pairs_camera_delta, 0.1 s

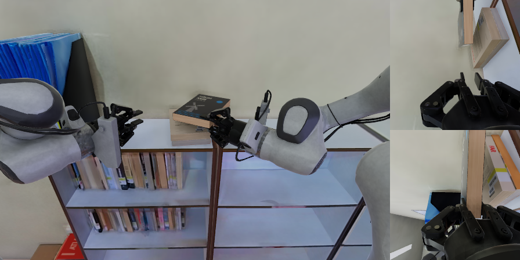R 32 -31 690, -76 -32 57, 2 86 51, 28. L -181 -41 675, 56 -36 74, -8 87 49, 29. Camera 715, 1 -87 -50

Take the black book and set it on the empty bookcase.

R: position x=+43 y=+8 z=-15 rotation rx=-0.5 ry=+0.5 rz=+2.0 grip=-28 | L: position x=+9 y=-18 z=+5 rotation rx=-5.7 ry=+3.6 rz=+6.8 grip=-29
